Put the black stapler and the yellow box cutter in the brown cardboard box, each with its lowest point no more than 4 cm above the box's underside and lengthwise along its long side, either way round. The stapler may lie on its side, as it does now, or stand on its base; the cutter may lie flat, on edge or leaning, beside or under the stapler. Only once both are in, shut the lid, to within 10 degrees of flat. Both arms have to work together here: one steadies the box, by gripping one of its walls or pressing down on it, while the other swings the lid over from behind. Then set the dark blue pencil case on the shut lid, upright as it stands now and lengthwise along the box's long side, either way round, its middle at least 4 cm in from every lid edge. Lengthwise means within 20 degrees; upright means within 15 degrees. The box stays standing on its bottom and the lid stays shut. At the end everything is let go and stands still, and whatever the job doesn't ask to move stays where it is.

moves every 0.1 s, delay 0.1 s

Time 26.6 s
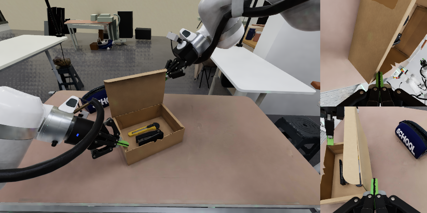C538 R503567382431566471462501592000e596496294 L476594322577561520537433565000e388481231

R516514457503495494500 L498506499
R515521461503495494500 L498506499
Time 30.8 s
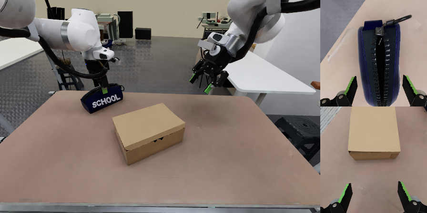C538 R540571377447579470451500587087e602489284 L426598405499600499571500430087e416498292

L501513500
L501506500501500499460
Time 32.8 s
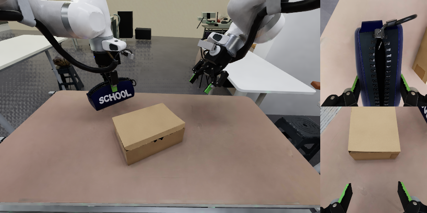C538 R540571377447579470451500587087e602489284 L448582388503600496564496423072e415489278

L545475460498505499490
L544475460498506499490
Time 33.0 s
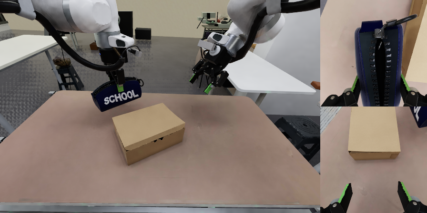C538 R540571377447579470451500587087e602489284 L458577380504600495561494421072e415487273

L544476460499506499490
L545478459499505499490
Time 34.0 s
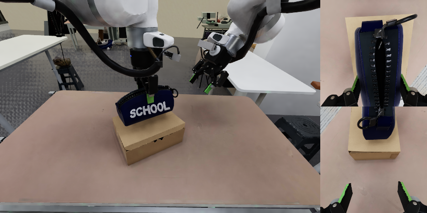C538 R540571377447579470451500587087e602489284 L489569353505599490549489414072e417484265

hold
hold
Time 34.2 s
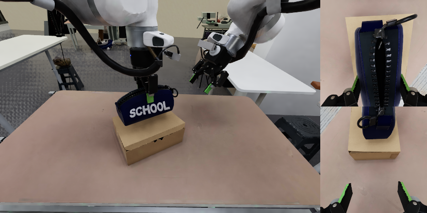C538 R540571377447579470451500587087e602489284 L489569353505599490549489414072e417484264

hold
L500508498
L501516498
L502519499
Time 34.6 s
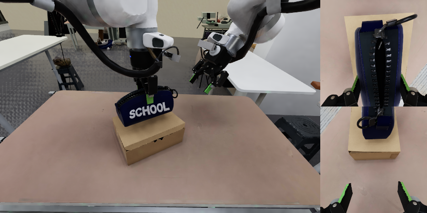C538 R540571377447579470451500587087e602489284 L489571352504599490549489414072e417484264

L502514500
L501510499
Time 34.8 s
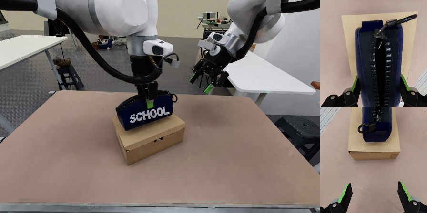C538 R540571377447579470451500587087e602489284 L489575352504599490549489414072e417484265

L501510499
L502506500500500499516
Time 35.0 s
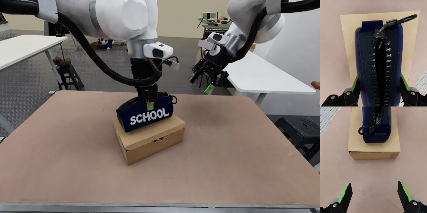C538 R540571377447579470451500587087e602489284 L489577352504599490549489414072e417484265

L502501501500500499516
L501499501500501499516
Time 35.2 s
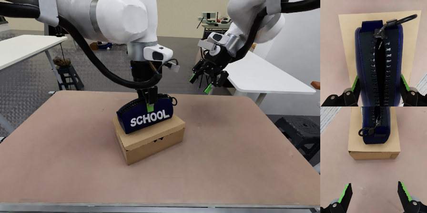C538 R540571377447579470451500587087e602489284 L490578351505599490549489414074e417484265

L500500501500501500510
hold
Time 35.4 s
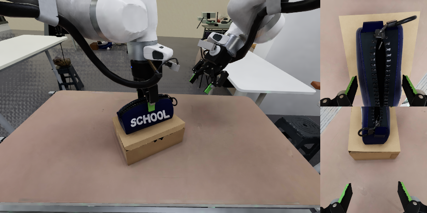C538 R540571377447579470451500587087e602489284 L490578352505599490549489413087e417484265

hold
hold
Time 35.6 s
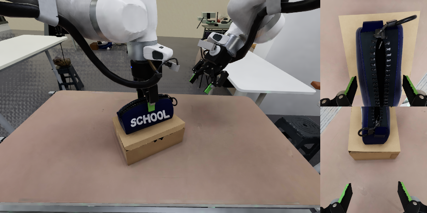C538 R540571377447579470451500587087e602489284 L490578352505599490549488413087e417484265

L499486502
L499472503
L490457500
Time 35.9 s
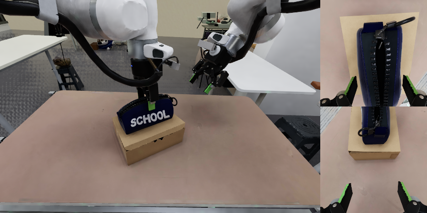C538 R540571377447579470451500587087e602489284 L490574352505599490549489413087e417484265

L483454496
L480465494
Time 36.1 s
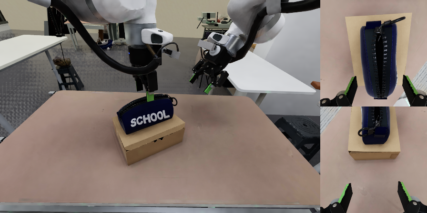C538 R540571377447579470451500587087e602489284 L488565352505599490549489413087e415483263

L482476493
L491493496
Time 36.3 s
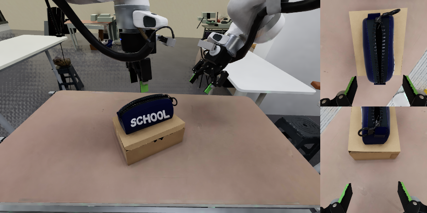C538 R540571377447579470451500587087e602489284 L483558351505599490549489413087e412482260

L497499499
L500502500
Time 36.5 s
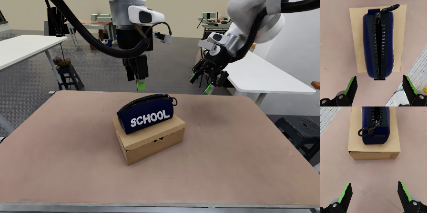C538 R540571377447579470451500587087e602489284 L482556350505599490549488413087e411482259

hold
hold
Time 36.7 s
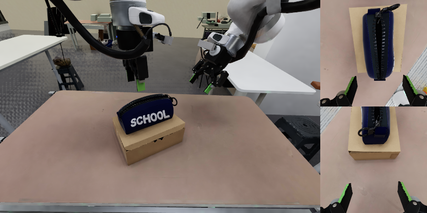C538 R540571377447579470451500587087e602489284 L482557350505599490549488413087e411482259

hold
hold
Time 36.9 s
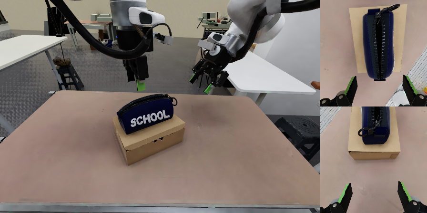C538 R540571377447579470451500587087e602489284 L482557350505599490549489413087e411482259

hold
hold
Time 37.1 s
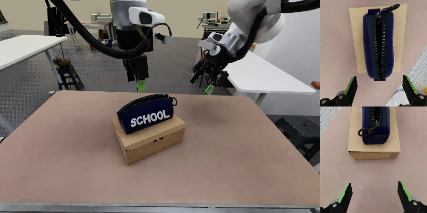C538 R540571377447579470451500587087e602489284 L482556350505599490549489413087e411482259

hold
hold
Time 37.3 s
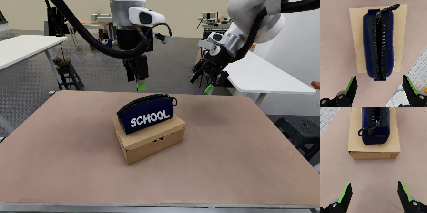C538 R540571377447579470451500587087e602489284 L482556350505599490549489413087e411482259

hold
hold
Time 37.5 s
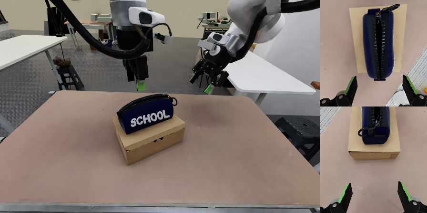C538 R540571377447579470451500587087e602489284 L482556350505599490549489413087e411482259

hold
hold
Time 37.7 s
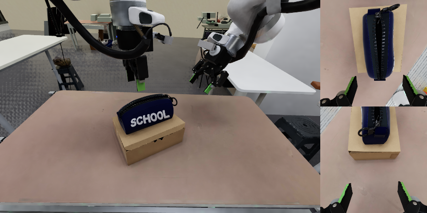C538 R540571377447579470451500587087e602489284 L482557350505599490549489413087e411482259

hold
hold
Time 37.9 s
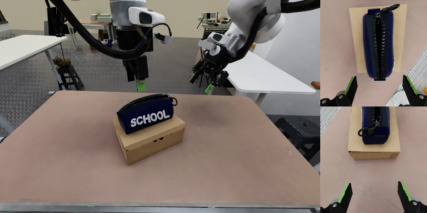C538 R540571377447579470451500587087e602489284 L482557350505599490549489413087e411482259

done
